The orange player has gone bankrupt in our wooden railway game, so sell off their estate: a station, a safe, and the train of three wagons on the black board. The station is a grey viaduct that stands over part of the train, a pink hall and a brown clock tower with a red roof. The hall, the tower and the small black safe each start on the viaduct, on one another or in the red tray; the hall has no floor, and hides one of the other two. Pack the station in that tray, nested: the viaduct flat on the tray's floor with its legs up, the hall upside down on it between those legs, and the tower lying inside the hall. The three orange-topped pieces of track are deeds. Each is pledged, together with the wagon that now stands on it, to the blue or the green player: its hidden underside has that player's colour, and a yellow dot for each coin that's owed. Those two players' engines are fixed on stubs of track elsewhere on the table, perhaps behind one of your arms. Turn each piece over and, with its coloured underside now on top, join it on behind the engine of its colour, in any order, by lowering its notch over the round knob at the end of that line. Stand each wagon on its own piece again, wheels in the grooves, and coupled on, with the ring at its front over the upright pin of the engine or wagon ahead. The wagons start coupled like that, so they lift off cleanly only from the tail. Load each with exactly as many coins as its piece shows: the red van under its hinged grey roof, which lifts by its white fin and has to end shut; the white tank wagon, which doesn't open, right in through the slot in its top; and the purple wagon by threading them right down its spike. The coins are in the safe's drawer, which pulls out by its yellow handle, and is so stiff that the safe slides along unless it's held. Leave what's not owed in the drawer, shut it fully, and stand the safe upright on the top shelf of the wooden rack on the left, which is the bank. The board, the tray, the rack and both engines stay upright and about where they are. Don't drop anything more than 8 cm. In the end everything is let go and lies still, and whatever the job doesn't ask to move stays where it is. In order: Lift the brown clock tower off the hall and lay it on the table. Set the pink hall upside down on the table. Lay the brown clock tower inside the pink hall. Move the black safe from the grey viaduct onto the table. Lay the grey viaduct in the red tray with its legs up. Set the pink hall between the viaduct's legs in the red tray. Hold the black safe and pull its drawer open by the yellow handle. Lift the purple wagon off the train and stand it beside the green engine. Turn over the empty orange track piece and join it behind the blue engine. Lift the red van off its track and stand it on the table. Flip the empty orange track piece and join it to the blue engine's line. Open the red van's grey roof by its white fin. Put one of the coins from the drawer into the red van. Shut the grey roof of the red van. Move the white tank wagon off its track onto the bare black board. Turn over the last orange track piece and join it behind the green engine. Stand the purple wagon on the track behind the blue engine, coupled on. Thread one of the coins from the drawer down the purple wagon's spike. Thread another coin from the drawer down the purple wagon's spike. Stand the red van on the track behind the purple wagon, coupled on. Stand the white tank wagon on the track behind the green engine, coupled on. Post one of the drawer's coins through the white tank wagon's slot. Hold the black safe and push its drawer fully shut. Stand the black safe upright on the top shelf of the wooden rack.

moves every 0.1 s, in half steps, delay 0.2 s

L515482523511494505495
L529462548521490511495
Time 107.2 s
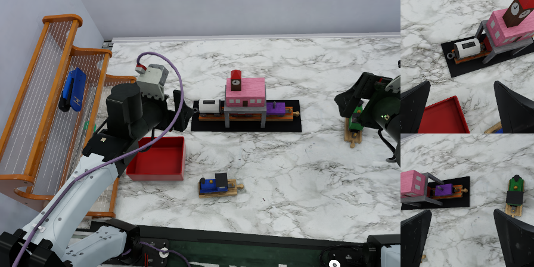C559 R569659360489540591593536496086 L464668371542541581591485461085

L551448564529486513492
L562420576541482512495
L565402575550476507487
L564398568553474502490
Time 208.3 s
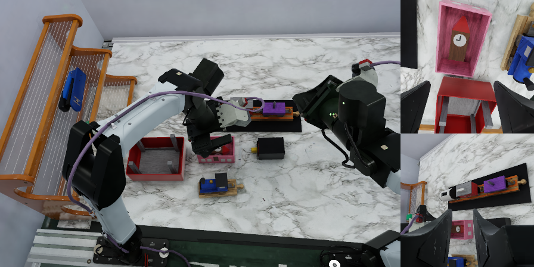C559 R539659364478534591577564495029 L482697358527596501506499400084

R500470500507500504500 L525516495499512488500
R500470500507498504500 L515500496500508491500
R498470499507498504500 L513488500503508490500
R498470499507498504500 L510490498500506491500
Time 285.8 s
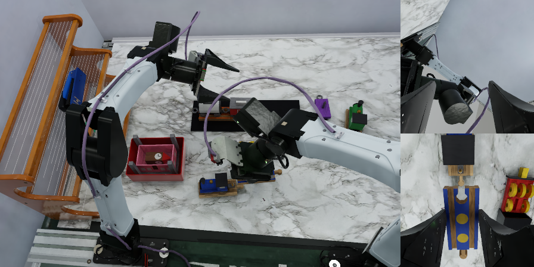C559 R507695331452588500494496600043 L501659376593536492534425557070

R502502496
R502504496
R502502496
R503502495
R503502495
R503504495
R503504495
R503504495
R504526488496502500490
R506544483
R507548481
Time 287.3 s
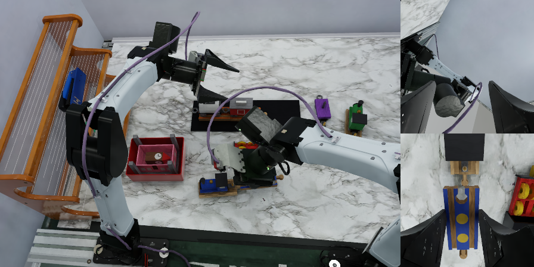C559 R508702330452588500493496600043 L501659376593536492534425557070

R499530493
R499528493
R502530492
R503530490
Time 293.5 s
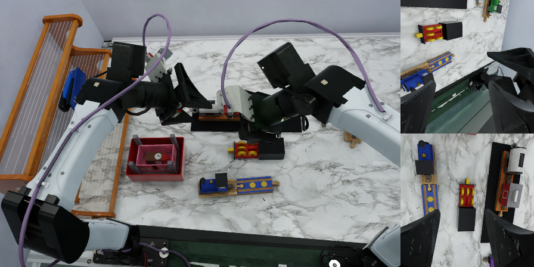C559 R507656350431570517498474597062 L480656357569564534569428496070

R510522628487502500500 L493502505504496506500
R510576628477502493500 L493500505504496506500
R510620604467502490500 L493500505504496506500
R511634589464502491500 L493500505504496506500
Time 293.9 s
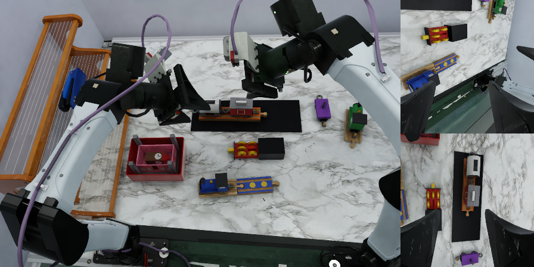C559 R509652373430568521503473596062 L479657358568565534570429496070

R510638561463504493500 L493500505504496506500
R503632542462504496500 L493500505504496506500
R492612521474502498500 L493500505502496505500
R481594511485502499500 L496498504
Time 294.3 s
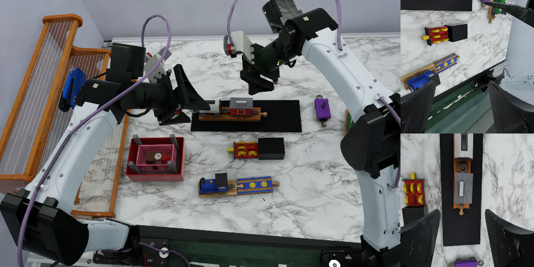C559 R512677388436576511506491599062 L479657358567565535571429496070

R479550501 L498496504
R481520502 L498494504
R484502505 L501492503
R487500503502500505500 L501492503
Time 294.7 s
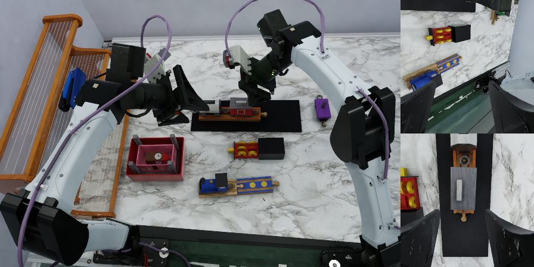C559 R511688389438578506506497600062 L478658358566566535572431497070

R491502500 L501492503
R492502498 L501492503
R491502496 L501492503
R492504494 L501492503
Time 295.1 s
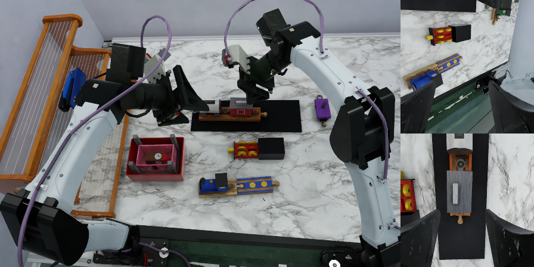C559 R510688390437577508506495600062 L478658358566567535572431497070

R493504492 L501492503
R493504492 L501492503
R493504492 L501492503
R493502492 L501492503
R493500492 L501492503
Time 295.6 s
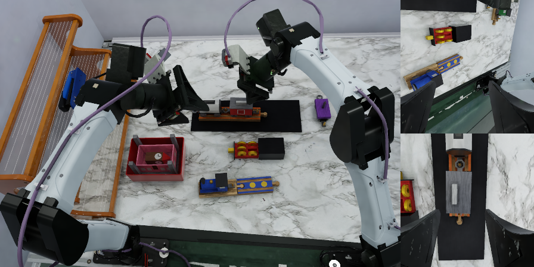C559 R510688390437577508506495600062 L478658358565567536572431497070

R493500492 L501496503
R493500492
R493500492
R493500492
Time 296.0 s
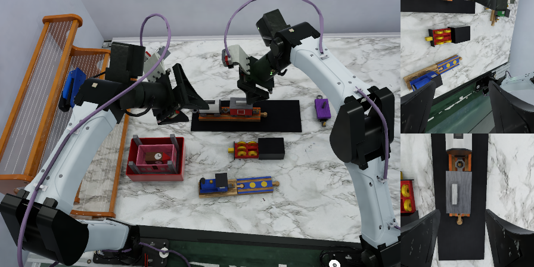C559 R510688390437577508506495600062 L478657358566566536572431496070

R495500493
R494496495
R493492496
R493490496
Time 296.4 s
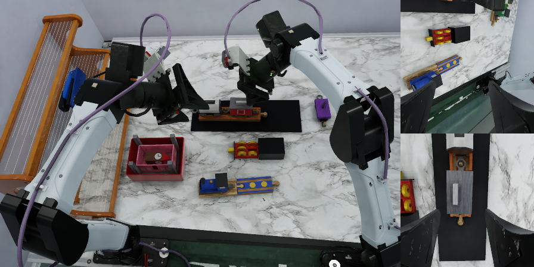C559 R510689390437578507506496600062 L478657358566566536572431496070

R493490496
R483512494496504503500
R475530492494508504500
R475530492494508504500
R475526496498506504500
R476516508504506506500
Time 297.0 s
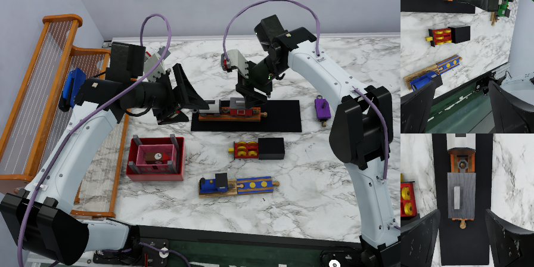C559 R509695388438578505508501600062 L478657358566566536572431496070

R479520510504506504500
R482518509504504504500
R482510509504502504500
R485508508504502504500
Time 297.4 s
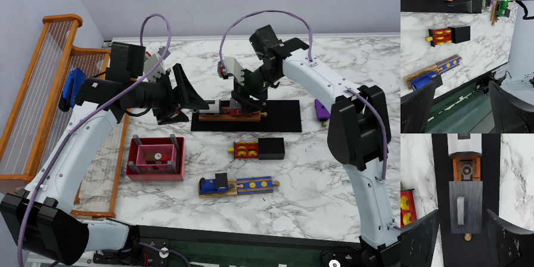C559 R506699388437577505510501599062 L478657358566566536572431496070

R487510507504502504500
R489516504
R489514504
R489502504
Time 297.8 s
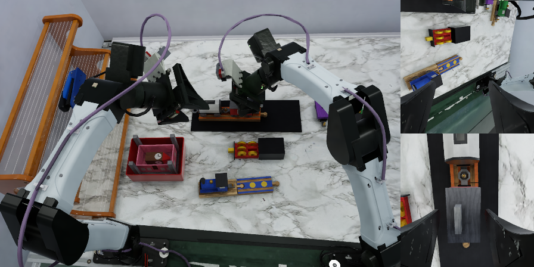C559 R505702388436577507511500599062 L478657358566566536572431496070

R491498504
R495498502
R496496503502500501500
hold
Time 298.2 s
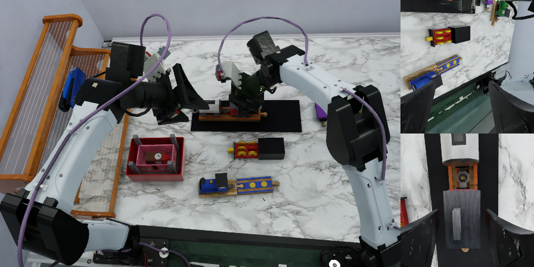C559 R504702389435576508511499599062 L478657358566566536572431496070

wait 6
R497498501502500501460
R499498502502500501460
R500498500502500501460
R501500498500500500462
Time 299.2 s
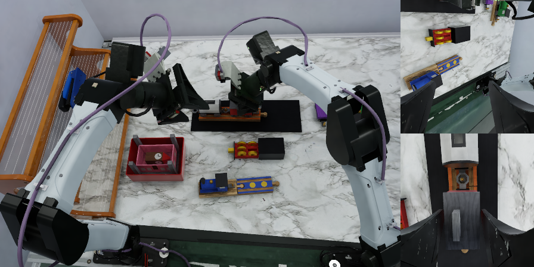C559 R504702389435576508511498599039 L478657358566566536572431496070

R501500498500500500462
R501498498500500500462
R502472496
R504446496502502501490
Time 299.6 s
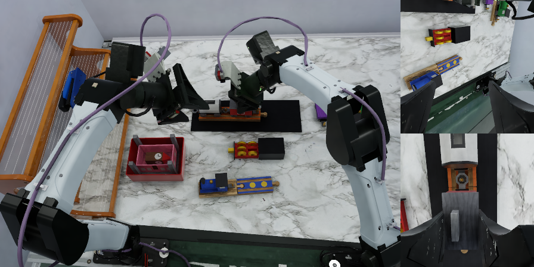C559 R504702389435576509511498599039 L478657358566566536572431496070

R510428498504500502490
R516414504508500502490
R524392501507500504490
R534378495504498504490
R562374506504512500490
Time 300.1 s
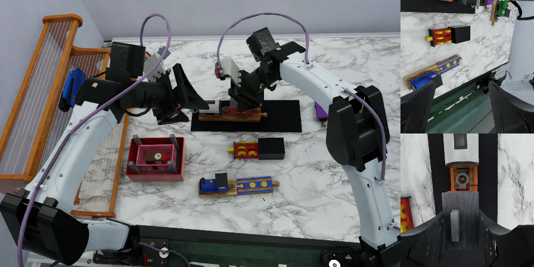C559 R504698389436576507511499599039 L478657358566566536572431496070

R582378519504524496490
R622418548499554488490
R651452574497580483490
R670478585496600482490
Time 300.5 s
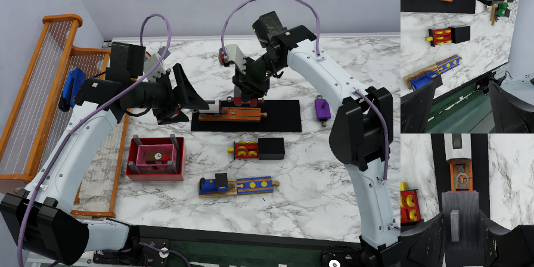C559 R511686392437577512518499598039 L478657358566566536572431496070

R679486590498610481490
R677488585503614486490
R677486580508616488490
R680488570515618492490
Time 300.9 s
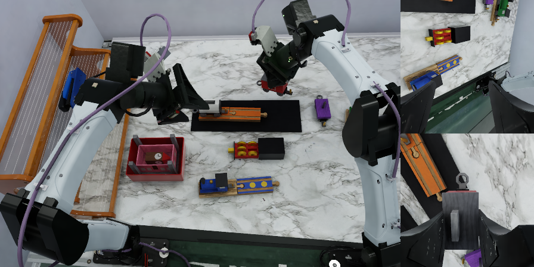C559 R535690403456584532561502579039 L478657358566566536572431496070

R680484566521618495490
R683484559529620496490
R684480557535620497490
R684482548538618499490
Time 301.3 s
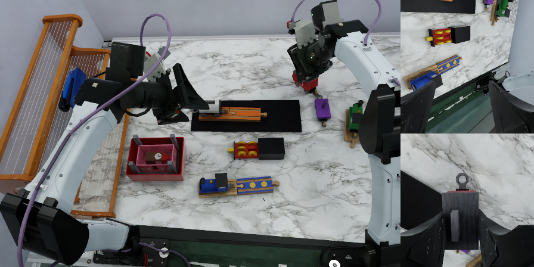C559 R559697409483587546593499537039 L478657358566566536572431496070

R682480543543616499490
R648494539539594497490
R614510532534572495490
R571504533530546493490
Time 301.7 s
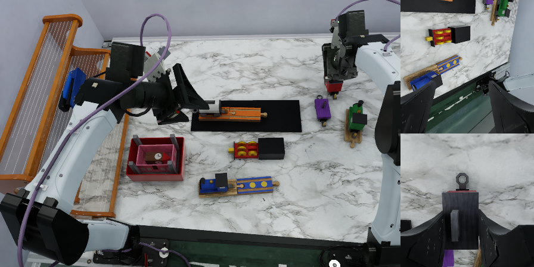C559 R583705411510584554599497487039 L478657358566566536572431496070

R538502531524526492490
R531500518515518492490
R527500509508512493490
R519500503505508494490
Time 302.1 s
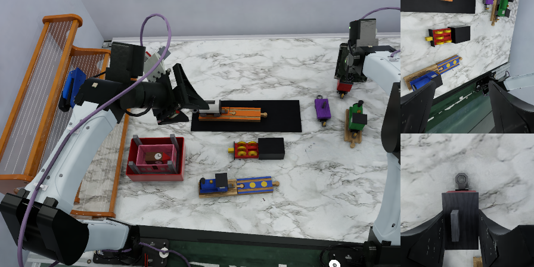C559 R589707415519577561596499471039 L478657358566566536572431496070

R513500502503506495490
R513500502503506495490
R512500499500506496490
R512500499500506496490
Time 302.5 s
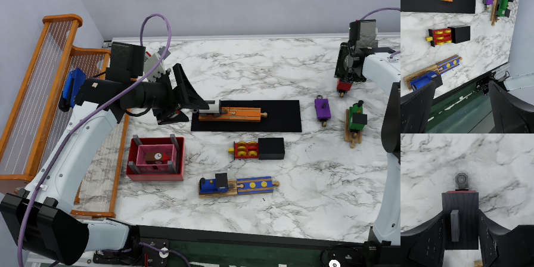C559 R589707416519577561596500471039 L478657358566566536572431496070

R512500499500506496490
R512500499500506496490
R512500499500506496490
R512500499500504496490
R512500499500504496490
R512500499
R510500498
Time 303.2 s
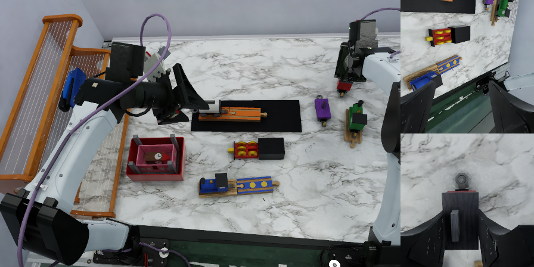C559 R589707416520576561595500470039 L478657358566566536572431496070

R509500500
R510500498
R509500500
R509500500
R509500500
R509500500
R509500500
R509500500
R507500499
R504500500
hold
